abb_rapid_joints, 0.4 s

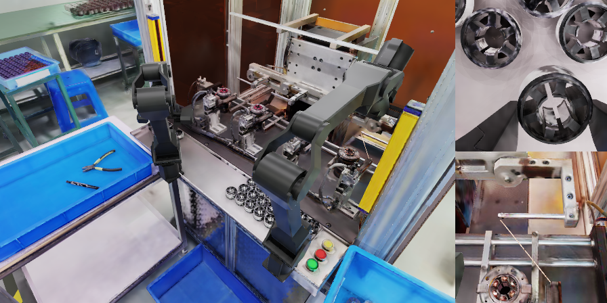R joints 0 70 74 -44 -1 -1, 355 -220 395, 76 2 -65, 2 -100 0, 86. L joints 55 62 38 -61 1 11, 97 356 181, 6 7 -100, 69 -72 -1, 31. Camera -338 -377 785, 54 54 -65, 71 -71 0
T_ROB_R: MoveAbsJ [0.0,70.3,73.6,-44.0,-1.1,-0.6], vmax, fine, tool0;
T_ROB_R: g_MoveTo 86.0;
T_ROB_L: MoveAbsJ [54.5,61.7,37.8,-60.7,0.7,11.1], vmax, fine, tool0;
T_ROB_L: g_MoveTo 31.2;

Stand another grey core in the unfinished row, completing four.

T_ROB_L: MoveAbsJ [55.8,64.9,32.3,-52.0,0.6,9.8], vmax, fine, tool0;
T_ROB_L: g_MoveTo 0.0;
